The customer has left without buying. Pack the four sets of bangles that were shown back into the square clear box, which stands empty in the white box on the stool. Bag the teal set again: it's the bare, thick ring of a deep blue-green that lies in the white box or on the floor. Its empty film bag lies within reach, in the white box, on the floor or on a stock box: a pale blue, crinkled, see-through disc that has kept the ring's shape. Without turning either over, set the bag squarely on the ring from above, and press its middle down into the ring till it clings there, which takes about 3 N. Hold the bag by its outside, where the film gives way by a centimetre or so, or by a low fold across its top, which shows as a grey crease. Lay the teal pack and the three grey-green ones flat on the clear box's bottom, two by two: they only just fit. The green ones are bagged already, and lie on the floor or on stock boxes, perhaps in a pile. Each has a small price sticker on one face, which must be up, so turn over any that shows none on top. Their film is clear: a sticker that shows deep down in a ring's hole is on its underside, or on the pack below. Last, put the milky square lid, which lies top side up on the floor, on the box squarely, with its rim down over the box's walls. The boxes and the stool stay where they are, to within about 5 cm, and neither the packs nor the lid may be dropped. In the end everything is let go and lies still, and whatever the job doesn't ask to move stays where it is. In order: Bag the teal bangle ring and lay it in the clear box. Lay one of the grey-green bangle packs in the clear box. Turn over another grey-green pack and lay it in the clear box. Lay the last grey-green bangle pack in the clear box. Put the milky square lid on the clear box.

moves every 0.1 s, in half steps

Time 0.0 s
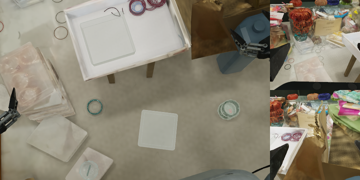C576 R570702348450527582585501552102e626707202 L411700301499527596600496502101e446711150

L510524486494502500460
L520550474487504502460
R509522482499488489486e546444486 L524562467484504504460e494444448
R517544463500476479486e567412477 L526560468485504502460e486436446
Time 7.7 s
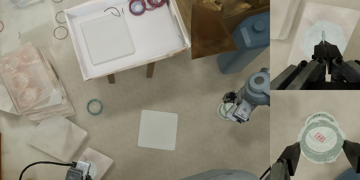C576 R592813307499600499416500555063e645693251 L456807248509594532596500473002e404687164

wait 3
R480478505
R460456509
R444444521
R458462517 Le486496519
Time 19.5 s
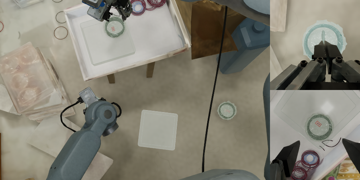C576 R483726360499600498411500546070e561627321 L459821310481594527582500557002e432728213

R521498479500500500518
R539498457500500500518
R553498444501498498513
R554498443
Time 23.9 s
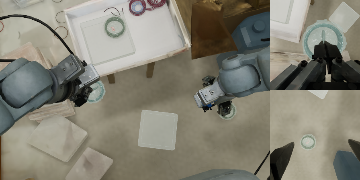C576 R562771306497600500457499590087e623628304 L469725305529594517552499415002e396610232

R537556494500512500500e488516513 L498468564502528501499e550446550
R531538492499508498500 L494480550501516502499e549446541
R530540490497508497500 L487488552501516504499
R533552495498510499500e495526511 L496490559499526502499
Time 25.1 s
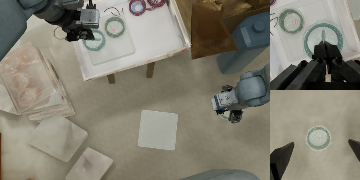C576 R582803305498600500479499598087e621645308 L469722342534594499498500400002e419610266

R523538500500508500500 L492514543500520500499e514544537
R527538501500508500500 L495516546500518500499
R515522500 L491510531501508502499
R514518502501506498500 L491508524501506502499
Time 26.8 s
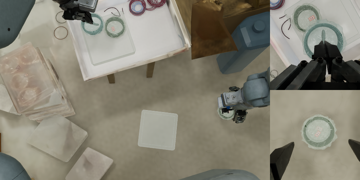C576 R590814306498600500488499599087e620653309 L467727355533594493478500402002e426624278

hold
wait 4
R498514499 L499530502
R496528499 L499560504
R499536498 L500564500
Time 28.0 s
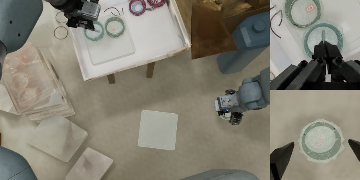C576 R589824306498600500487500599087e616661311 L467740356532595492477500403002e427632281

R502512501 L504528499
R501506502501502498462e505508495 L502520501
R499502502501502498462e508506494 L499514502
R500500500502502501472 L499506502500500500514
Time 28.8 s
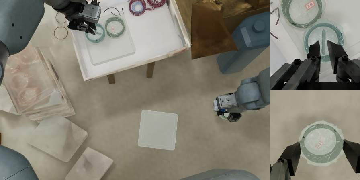C576 R589825306498600500488499599062e616663310 L467745356533594492477500403013e426636281

L501504498
hold
R502494501
R500486500
R498470499 L501478498
R498456499 L501454498
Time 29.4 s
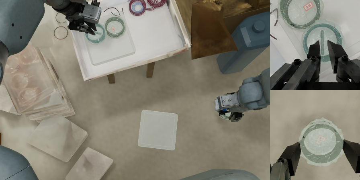C576 R590821306499600500488499599062e618660309 L467743355532594491477499403013e426635281

R498470501 L499440502e483480487
R496488501 L502444507e485484487
L505456505
L503464503
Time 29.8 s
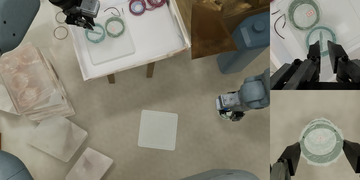C576 R589819306498600500488499599062e619657309 L467734356532594492477499403013e424632279

L501468502
L501472502
L501476502
L503478503
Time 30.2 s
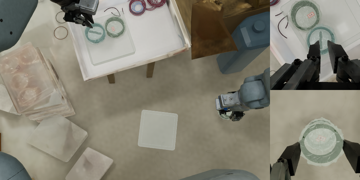C576 R589819306498600500488499599062e619657309 L467731356532594492477499403013e424630279

L504478501
L504476501
L501480502
L501488502
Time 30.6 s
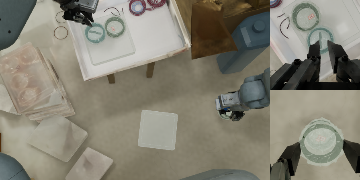C576 R589819306498600500488499599062e619657309 L467728356532594492477499403013e424628278

L501492502
L501492502
L503492503
L503492503
L501494502
L499496502
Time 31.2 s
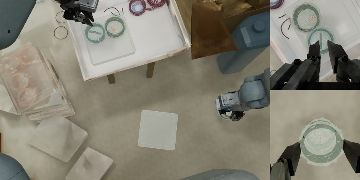C576 R589819306498600500488499599062e619657309 L467727356532594492477499403013e423628278

hold
hold
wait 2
R475484493493504510490 L508496479509504492540
R450466486488506520490 L513492460519506485540
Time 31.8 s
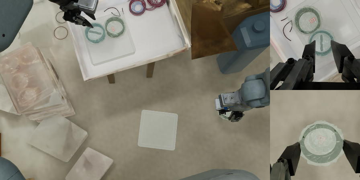C576 R588818305496600498489502599062e620656308 L468727355535593495477503403024e421627276

R454466493491506518490 L511494453516506488540
R453466491488506520490 L521496450514510487540
R446462487485508523490 L523494448517510484533
R450466492490508520490e529490477 L514496452514508487520
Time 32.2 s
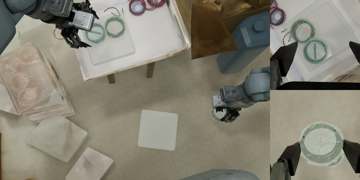C576 R577809301479597488493511599062e625652305 L470724346546589506475520405084e407625262

R448464492490508520490e530494475 L518498451516508488507
R441458487487508523490 L521496450519508485500e444522434
R448464492488506520490 L516500451515508485500e450526442
R450464494490506520490 L522500452515508485500
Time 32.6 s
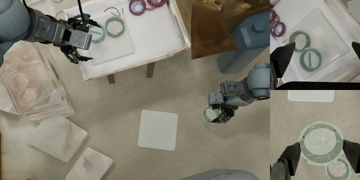C576 R566802298465591481496519598062e629651302 L473723338555582515474534410088e397628250

R444458490487508523490 L523502448519510485500
R452464495488508520490 L516504451515508485500
R451464498490508520490e517510484 L519510449515508485500
R445460495487508523490e518514480 L519510449519508485500
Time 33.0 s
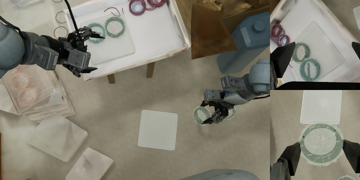C576 R557795296452584475497527596062e632651299 L476723331563574522473547416088e391631240

R452466493488508520490 L516512451514506487500e472540446
R451468496488506520490 L518516451514506487500e477544450
R445460495487508523490 L524514453518508482500
R455468498489506518490 L519516454513508485500
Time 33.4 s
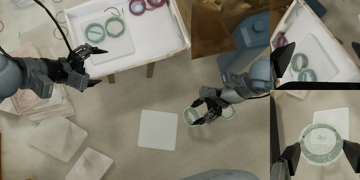C576 R545786293437571470497537593062e633653298 L479725321573563528476561424088e385640228

R453466497489506518490 L517520455515508485500
R444462499487508523490e501522496 L518522453519508485500
R451468496488506520490e501522496 L515526454512506487500
R452468499488508520490 L517526455513506485500
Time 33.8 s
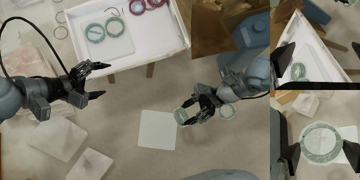C576 R537779292427560467496544590062e633656297 L481728314579553531479571432088e384645222

R444460501485508523490 L517526455518508482500e494544469
R451468498488506520490 L514530458513506485500e497540474
R450468500491506518490 L512530464515504485500
R444462499486506521490 L513530462519506485500
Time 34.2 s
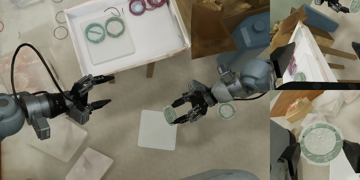C576 R525770292416544467493552585062e631660299 L484733306587537534486583446088e383653217

R450466500488506520490 L511534462512506487500
R452470501488506520490e492534500 L510534465512506487500
R444462499485508523490e490540499 L512534464517506484500
R448466502488506520490 L510536465513506485500
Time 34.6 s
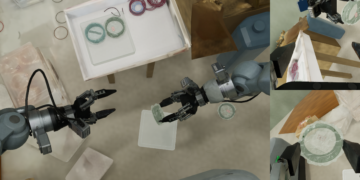C576 R516763292410529467490558581062e629665299 L486737301591525534492589455088e383659218

R449468498488506520490 L510538465514506487500
R442462500487508523490 L512538466519506485500
R451468496488506520490 L509538467512506487500
R451468496488506520490 L505540466512506487500e515538534
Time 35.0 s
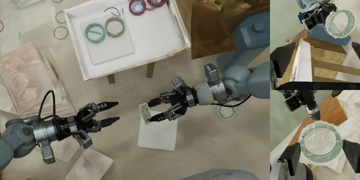C576 R505755292405511470484564575062e625672301 L488744294594509532502595468088e386668222

R445462495486506521490 L505536468519506485500e518542538
R448466492488506520490e485544494 L507542462513506489500
R474484497495504511490e496530491 L519528483504504495500
R494498500 L534512499
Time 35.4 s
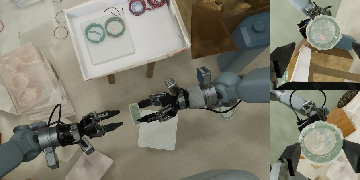C576 R498749290404500473479567572062e623678301 L491750290596501530507597475088e389674228

R497500503 L536500506
R495498503 L530498504
R495498503 L524498503
L523498500
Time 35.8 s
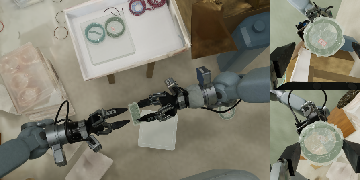C576 R497749291404499473479567572062e623678301 L496750292596501529507597475088e390676231

L519500499e505498518
L515498498e505496518
L515498498
L516498501
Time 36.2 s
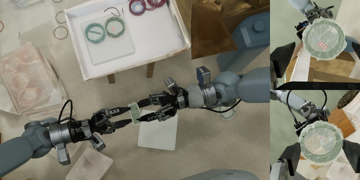C576 R497749291404499473479567572062e623678301 L499750292596501530507597475088e391676233

L517498499
L511498499500500500462
L505498497500500500462
L503498497500500500472
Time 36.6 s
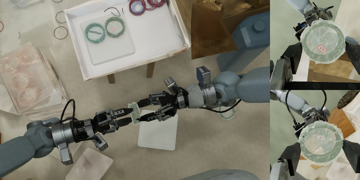C576 R497749291404499473479567572062e623678301 L500750292596501530507597475063e391676234

L503498497501500498488
L502498499501502498488
L502498499501502498488
L503498497
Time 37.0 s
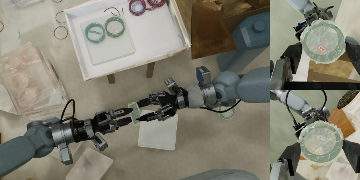C576 R497749291404499473479567572062e623678301 L500750293596501530507597475063e391676234

L503498497
L502498499
L502498499
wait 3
R502502501500500500524
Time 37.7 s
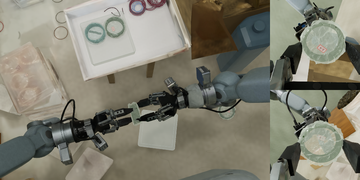C576 R497749291404499473479566572064e623678301 L500750292596500529507597475063e391676234

R502502501500500500524 L502498499
R500502500500500500519
R500500500500500500505 L496504501
R529500508 L473504494
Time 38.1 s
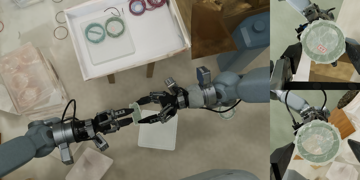C576 R498749291404499472478567571085e623678300 L500749292596499529508597475063e391676233

R558500516 L450504486
R570514511 L456494502492494512490
R566524494 L476482520488492521490
R565530483506494493500 L492456527488492520490
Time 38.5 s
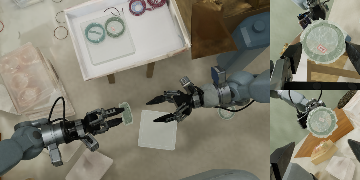C576 R511752291404499472478566572085e628676297 L493748293594512532498595469064e387668227

R567534484514488487500e532486476 L495458524486494519490
R566530494523484486500e531476478 L493460519486494521490
R563526497525482484500 L492460521488494521490
R562526501527482485500 L492458523488492520490
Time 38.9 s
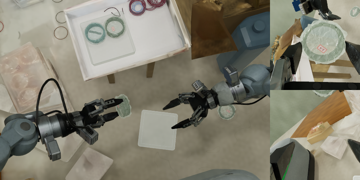C576 R524759288409515461475556579085e633671294 L490742298589531534485590459064e384658220

R562526501527482485500 L492460523488492521490
R562528501525480484500 L490464520488494521490
R561528505526480482500 L492462523488494521490
R560530507528480483500e520480481 L488464526488492521490
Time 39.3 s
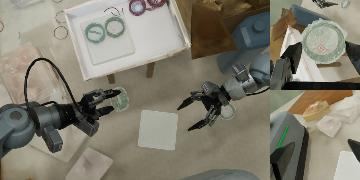C576 R538766287419535452469544584085e637665292 L488736302580549535473581448064e383650215

R560530507527482485500e521484479 L488462528488494521490
R555530511525482486500 L488466528488494521490
R555532511525480484500 L489468532490494522490
R554534513527480485500 L489472530488494521490
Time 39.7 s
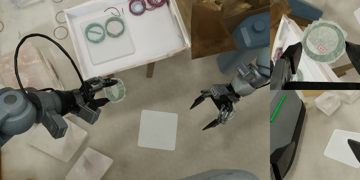C576 R550774289432553450461531586085e640662289 L485731307569564532464570439064e383644218

R555534511525482484500 L489472532488494521490
R553538511525482484500 L488478536488494521490
R551538510525480484500 L487482538488492521490
R549540512525480484500e511500484 L484486541487492523490
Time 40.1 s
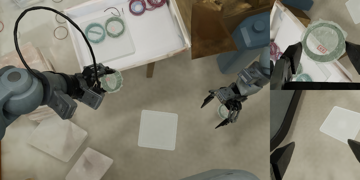C576 R562783292447570453451520585085e641659287 L482728314556578528457557430064e386638227

R548540514525480484500e511502482 L486486542487492523490
R544542513525482484500 L485490544487492523490
R542544512525480484500 L484492543487492523490e528480564
R542546512525480486500 L484496543488492521490e530484563
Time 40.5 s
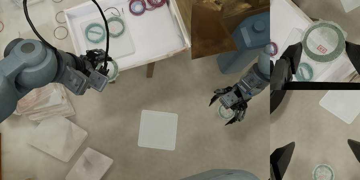C576 R572792296463584461441510580085e642660286 L479727321540589522452541423064e391632241

R543548510525480486500 L488496542488492521490
R541550510523480484500 L484502541485492523490
R538552507523480484500 L485500544486492521490
R533554507523480484500 L484504543488490521490
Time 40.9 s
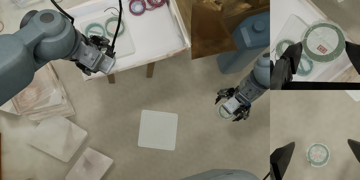C576 R580802300476593473432504573085e642660286 L477727328526595515450527418064e399628253

R534554505523480484500 L484504543487490523490
R530550504521480485500e493524502 L483506537486492521490
R524544503516484488500e494524500 L484504533489492518490e543500547
R514536502513488491500 L486506527492492514490e533504537
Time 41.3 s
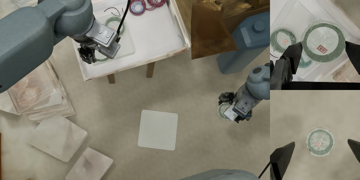C576 R588813302491599488422501563085e640665287 L475729335510599506452510413064e410625266

R507520504507492496500 L493504517496496507490
R510516503507494496500 L492502512496496505490
R513518506508494494500 L490504512494496507490
R510518501505494495500 L495506511494496507490
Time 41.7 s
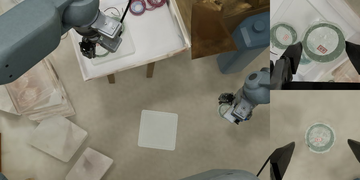C576 R589817304494600493419499559085e639666288 L474729338505600504453506412064e414625270

R508514502505494495500 L495504509496496507490
R512512503505494495500 L494504507496498505490
R508512502505494497500 L495504505496498505490
R508514502505496495500 L492504506495496505490e523484513
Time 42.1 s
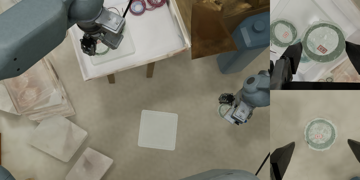C576 R591819306497600498417499556085e638667289 L473730339501600501454502411064e417625272

R508514500504496495500 L496504505495496505490e525484513
R505508497 L493500509
R504502499 L495498503
L496498499
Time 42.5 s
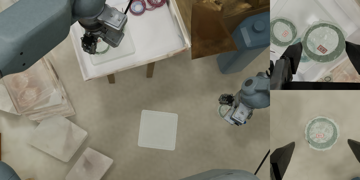C576 R592820306499600499417500555085e637668290 L473730341499600500455500411064e420623274

hold
hold
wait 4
R497516503 L499528498
R494530507 L495554496
